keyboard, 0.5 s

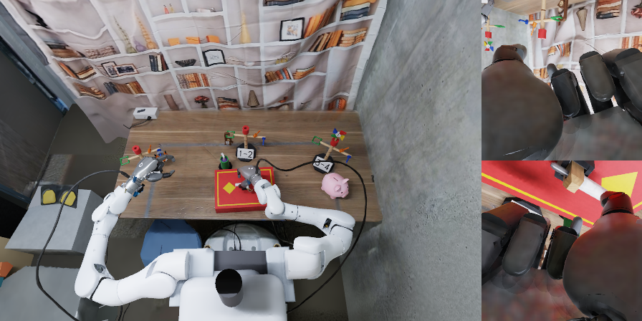R -33 1263 557, -25 97 0, 1 0 -100, 35, tips -38 -143 234, -38 -187 234, -9 -140 134, 11 -142 126, 27 -153 114. L -336 1089 558, 77 59 26, -2 -39 92, 36, tips -41 147 228, -41 192 229, -13 148 138, 9 151 137, 24 157 120. Camera 1416, -2 88 47, 100 2 0

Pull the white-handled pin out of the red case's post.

R> a5 f22 s1 x1
